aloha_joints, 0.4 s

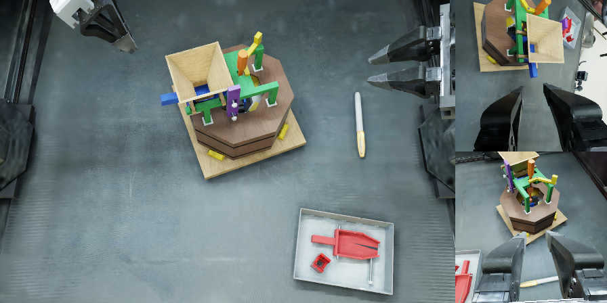R joints -10 -60 60 -1 28 2, 43 -214 237, 15 86 -49, 98 -18 0, 25. L joints 34 -19 26 -38 62 19, 84 137 249, -25 -61 -75, -83 -27 49, 24. Camera -247 -8 722, 33 1 -94, 0 -100 0
[0.595, -0.340, 0.461, -0.661, 1.087, 0.330, 0.39, -0.181, -1.049, 1.052, -0.014, 0.494, 0.036, 0.41]

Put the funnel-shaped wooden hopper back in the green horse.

done
